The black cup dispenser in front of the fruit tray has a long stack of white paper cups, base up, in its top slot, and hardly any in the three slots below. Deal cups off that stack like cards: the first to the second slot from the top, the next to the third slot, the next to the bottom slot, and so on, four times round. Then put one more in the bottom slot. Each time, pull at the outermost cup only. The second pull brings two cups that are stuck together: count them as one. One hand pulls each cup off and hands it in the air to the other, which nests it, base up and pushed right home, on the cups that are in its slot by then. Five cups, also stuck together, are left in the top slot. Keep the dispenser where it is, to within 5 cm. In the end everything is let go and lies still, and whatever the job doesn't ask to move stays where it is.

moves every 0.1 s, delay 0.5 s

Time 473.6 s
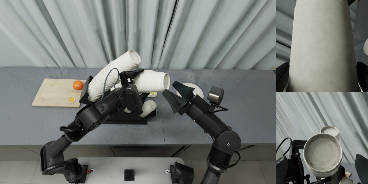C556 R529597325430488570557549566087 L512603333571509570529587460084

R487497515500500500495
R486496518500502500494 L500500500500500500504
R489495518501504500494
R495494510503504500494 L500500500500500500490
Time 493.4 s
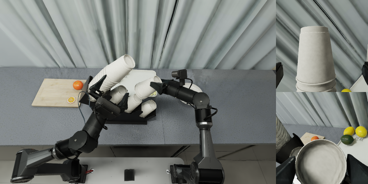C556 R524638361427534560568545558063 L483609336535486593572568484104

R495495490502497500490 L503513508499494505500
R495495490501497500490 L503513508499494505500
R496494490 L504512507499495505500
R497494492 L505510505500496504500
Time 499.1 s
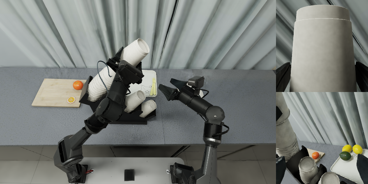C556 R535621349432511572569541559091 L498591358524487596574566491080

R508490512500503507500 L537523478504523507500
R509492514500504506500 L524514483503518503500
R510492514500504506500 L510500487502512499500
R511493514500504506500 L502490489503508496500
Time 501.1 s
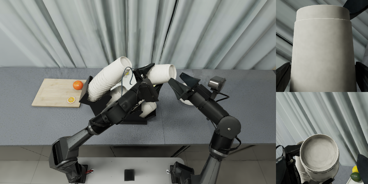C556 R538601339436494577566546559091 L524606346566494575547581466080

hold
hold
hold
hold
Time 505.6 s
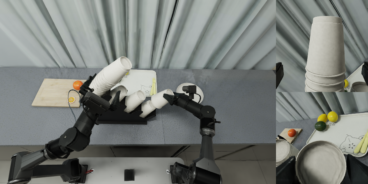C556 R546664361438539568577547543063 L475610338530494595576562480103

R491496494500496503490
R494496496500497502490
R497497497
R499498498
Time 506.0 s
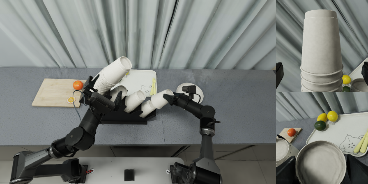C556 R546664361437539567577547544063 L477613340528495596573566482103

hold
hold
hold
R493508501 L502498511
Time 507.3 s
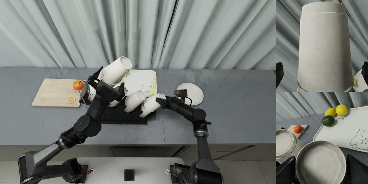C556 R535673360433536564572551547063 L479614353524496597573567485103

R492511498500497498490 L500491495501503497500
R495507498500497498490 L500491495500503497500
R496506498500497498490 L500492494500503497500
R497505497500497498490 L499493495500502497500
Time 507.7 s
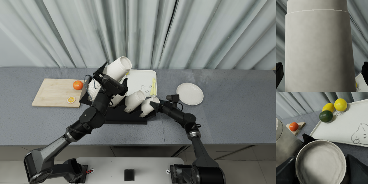C556 R529683360434536566573551545063 L482615359525496597572568484103

R497505497500497498490 L499494496
R497505497500497498490 L498494497
R497505497500497498490 L498495497
R497504497 L499497498
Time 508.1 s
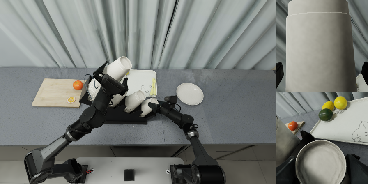C556 R527685361434536566573551545063 L482614359525496597572567483103

R498503497
R498501498
R498501498
R499501498
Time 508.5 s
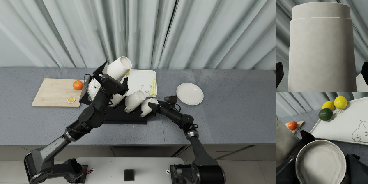C556 R527686361434536566573550546063 L482613358526496596573566483103

R499501498
R499501499
hold
hold
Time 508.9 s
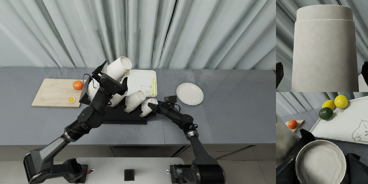C556 R527686360434536566573550546063 L481612358526496596574566483103

R499501499500500500525 L500501500500501500470
R499501499500500500525 L500501500500501500470
R500500500500500500515 L500501500500500500483
R501497501 L499501501500499500494
R501497501 L498502501500499500494
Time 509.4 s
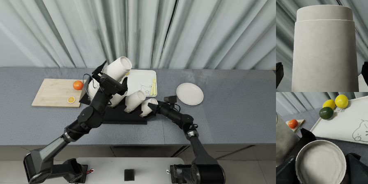C556 R527686360434536565573549547063 L481612358526496596574566483103

R501497501 L498501501500499500494
R501497501 L499501501500499500504
R510490498
R519482495501502501500
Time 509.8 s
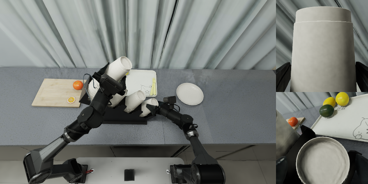C556 R526687360433537564573549547086 L482612358528495596574565482080

R530462496505503502500 L503496500
R536444499509503502500 L507491500
R534428497512504503500 L517477500
R529421493512504504500 L527467499
R521417487513504506500 L531464499
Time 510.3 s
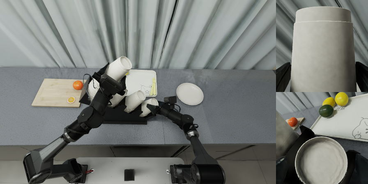C556 R528687359433538565573550547086 L482612358527495596574565482080

R516415484513503507500 L532466498
R509415481512503508500 L526472499
R504415480512503509500 L521477499
R498416478511503510500 L523485495501507505500
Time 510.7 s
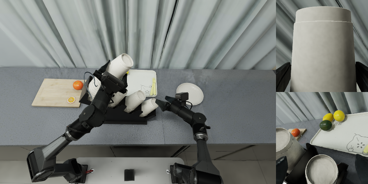C556 R539669359435530570574547549086 L485607358526494596574565484080

R495417477511503511500 L529490490502512508500
R490418476510502512500 L540498483504521513500
R489421477510502513500 L547504477505527516500
R487434484508502513500 L550512474505530516500
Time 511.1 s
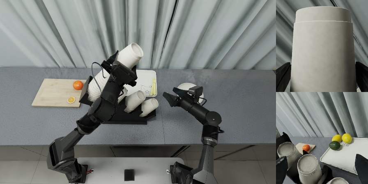C556 R542642353433516573571543556086 L493596358525495597575565484080

R488446492506503512500 L547513472505531514500
R498464505503506510500 L533508475504525508500
R506476514502508509500 L522501478504520504500
R512485519501509508500 L510491484504513499500
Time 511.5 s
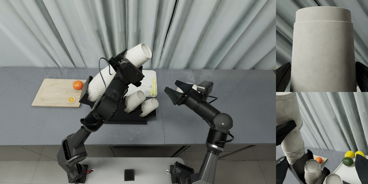C556 R537616343430504572567539563086 L502596356536500593564573476080

R514488521501509508500 L503484487504509495500
R515488521501509508500 L500480489504506493500
R515488521501509508500 L500480490504505493500
R516489521501509508500 L501480489503505493500
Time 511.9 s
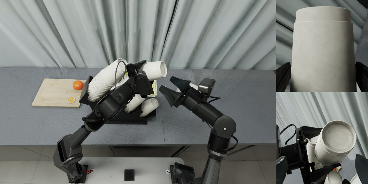C556 R528602334426497567561538569086 L517607349559511580538583460080

R516489520501509507500 L501480490503505493500
R514489517502508506500 L500483491503504494500
R511491513502506505500 L499486494502502495500
R509494510501505504500 L499492497501501497500
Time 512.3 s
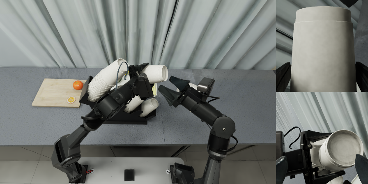C556 R528602334426496567561539569086 L517609349563513577533585459080

R506495506501503503500 L501498499
R503497502
R501498499
R500499498
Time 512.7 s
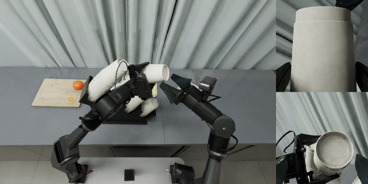C556 R530600336429493570563540567086 L518606347566508575536584459080

L501502500
L501502500
L501502500
hold
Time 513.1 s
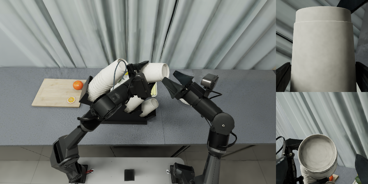C556 R532599340432491573564542564086 L517604346566506575537584460080

hold
hold
hold
R490499503501501499495
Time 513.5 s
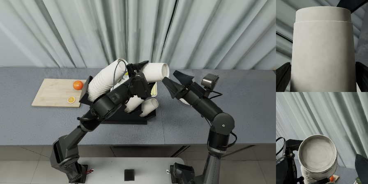C556 R532599340432491573563543565086 L517604346566506575538583460080

R481497508501502498495
R480497512501503499494
R486497516500503500494
R494499514500503500494
R499499510500502500494
R501498505501502499494
R501497502501502499494
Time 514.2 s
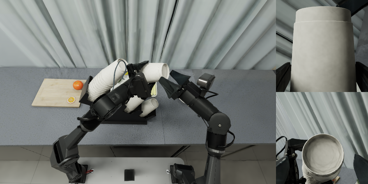C556 R527599340431491572563541566081 L517604346566506575538583459080

R501497502501502499494
R501496501501501500494
R501497501501501500494
R500497500501501500494
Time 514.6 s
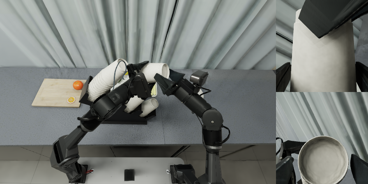C556 R525599344432491573564542565072 L517604346566507574537583459080

R500498500500500500495
R501498500500501500495
R501499500500500500507
hold
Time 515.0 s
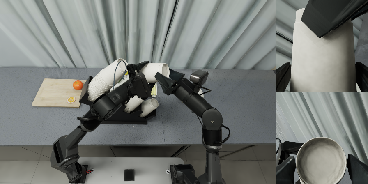C556 R525599344433491574565541564065 L517604346566507574538583459080

hold
R500499500500500500490 L499501499500500501524
L498501497500500501524
R500501500 L488499486500500500515
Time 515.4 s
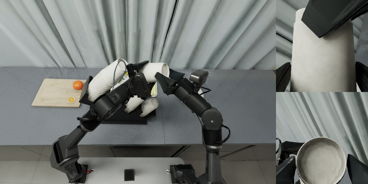C556 R525599344433492574565541564064 L517604346566506575538583459080

R500503501498500500490 L478496475
R499514508493501497490 L462498471500495496500
R498523515488502494490 L454502471499491494500
R489539523482503490490 L443510481498485490500
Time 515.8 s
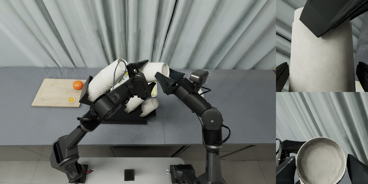C556 R525598344433491574565540564064 L517604346566507574538583459095

R480551528477503487490 L437515490497481489500
R469553528474503487490 L432518502497477488500
R464551527474503488490 L430518510497474488500
R459542521476504490490 L435515517498474489500
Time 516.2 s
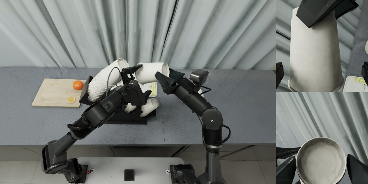C556 R525600345434494575566542562064 L510606338565508575538583458103

R457533516479504491490 L440512520499475490500
R466521509486505494490 L458508518499479494500
R476511503492505496490 L472507516500483497500
R491500499498504498490 L486506512500488501500
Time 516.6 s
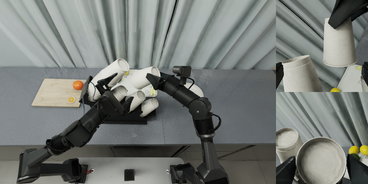C556 R517616354436522573573549549064 L489609333551503586556575464103

R501490496503503499490 L493506510500491503500
R508486495506502500490 L497506509501492505500
R509484495507502500490 L498506509501493505500
R509484495507502500490 L498505509501493505500
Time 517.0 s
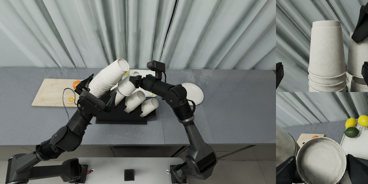C556 R501632360440548564578553533064 L471610337533499594573564475103

R509484495507502500490 L499506509501494505500
R508485495506502500490 L500505508500495505500
R505489497504501500490 L502505505500496504500
R503495499 L502504503500498502500
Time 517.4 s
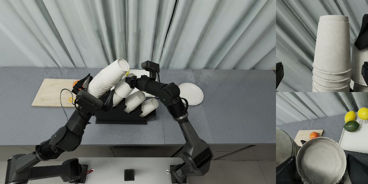C556 R498634360441552562579554529064 L469610338530499596575562477103

R501498500
hold
hold
hold
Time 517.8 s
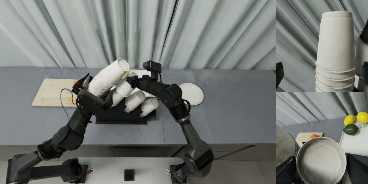C556 R500631359442549565580552531064 L468611340526499597574564481103

hold
R497503501502502499490
R494508502504503499490
R489515502504503499490
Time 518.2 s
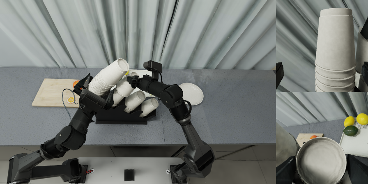C556 R500631359442549566580552531063 L468611340524499597573565482103

R485522502503502499490
R478529502
R473534502
R474539502
R478542502
R483535503
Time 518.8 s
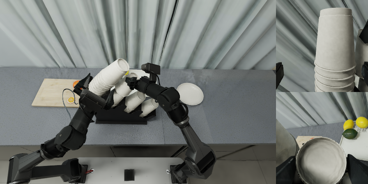C556 R498633359444546569581550532063 L468612340524499597574565482103

R486525502
R490515501
R492514502
R494512502
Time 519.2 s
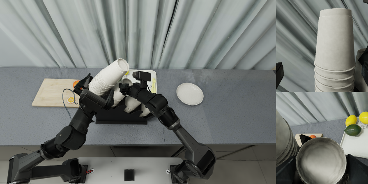C556 R490644359445546569581549532063 L469612340524499597574565482103

R496509502
R497507502
R497507502
R497507502
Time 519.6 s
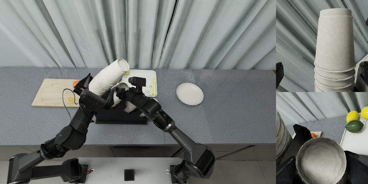C556 R486651359445545570581549532063 L469612340524499597574565482103

R497507502
R498506502
R498506502
R499505501
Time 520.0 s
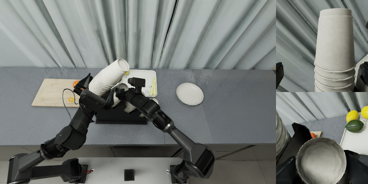C556 R485652359445545570581549531063 L469612340524499597574565482103

R499504501
R500502500
hold
hold
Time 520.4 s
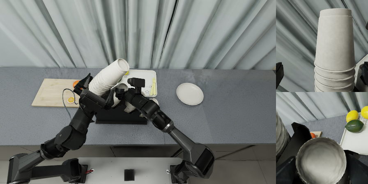C556 R485652359445545571581549531063 L469612340524499597574565482103

R501500500499500500517
R501500500499500500517
R501500500500500500511
R502498499
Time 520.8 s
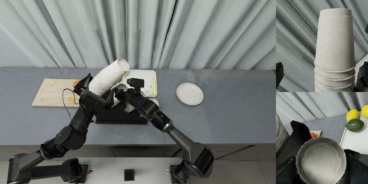C556 R484653360445545570581549531063 L469612340524499597574565482103

R502497499
R502497499
R505492498
R509487497
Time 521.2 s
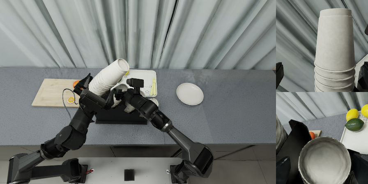C556 R484654360446546570581549531079 L469612340524499597574565482103

R516487489 L502501500
R521487480 L504502501
R525496466 L515509504
R528509457 L525515507
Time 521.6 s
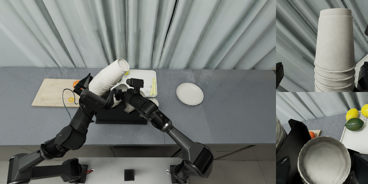C556 R484654360446546570582549531079 L469612340524499597574565482103

R523514462 L526513518
R516512472 L521508528
R507507487 L513502534
R502505496 L508499534
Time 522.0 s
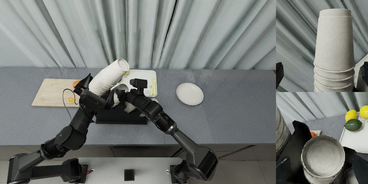C556 R489651356445545570581549532079 L469612340524499597574565482103

R499504501 L506497531
R497504502 L505496528
R497504502 L502496517
R497503502 L499496507
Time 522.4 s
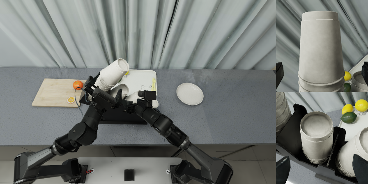C556 R497653343445545570581550532079 L477616346525499597573566482103

R498503502 L497495501
R498504502 L496494499
R498503502 L495494499
R498503501 L495494499
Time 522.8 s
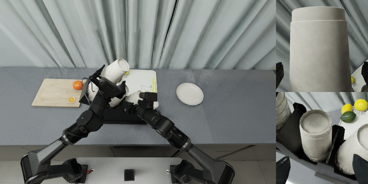C556 R497653342445545570581550532079 L480617357524500597573567482103

R499502501 L496495499
L497497499
L498498499
L498499499
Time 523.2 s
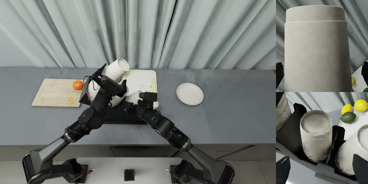C556 R497653342445545571581550532079 L480617358524500597572567482103

L498499499
L498499499
L498499499
L498499499
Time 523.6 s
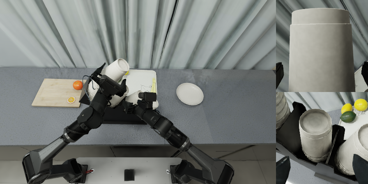C556 R497654343445545570581549531079 L480616358524500597573566482103

hold
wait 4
R500500500500500500506 L500500500501500500471
R500500500500500500506 L501501500501500500471
L501501500500500500483
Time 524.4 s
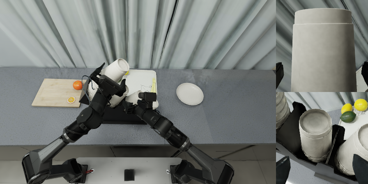C556 R497654343445545570581549532079 L479615358524500597574565482103

L501501500500500500493
L501501500500500500494
L501501500500500500494
R505494499502499501500 L501501500500500500504
R509488497504498502500
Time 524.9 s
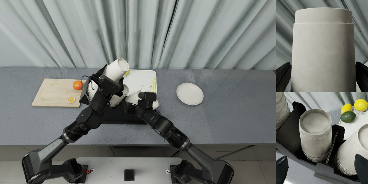C556 R497654343445545570581549532085 L479615358524499597574565482080

R518476495507496503500 L504495500
R526464492510495504500 L508490500
R530456490511494505500 L518477500
R530452489512493505500 L527468500
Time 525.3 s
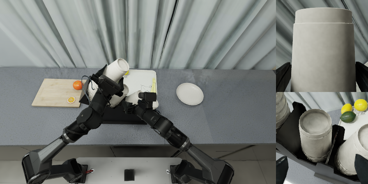C556 R497654343445545571581549532085 L479615358524499597574565482080

R528449488511493506500 L530464500
R527449486511492505500 L530465500
R526447485511491506500 L525471500
R525445485511490506500 L521476500
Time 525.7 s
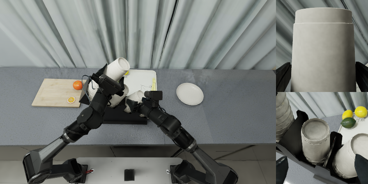C556 R503647343442540571579548537085 L480613358524499597574565483080

R523440484512489507500 L520484495500505502500
R521436483512487507500 L521489490500509503500
R511445488510487507500 L528500480498518506500
R503456493507487507500 L534508473497525509500
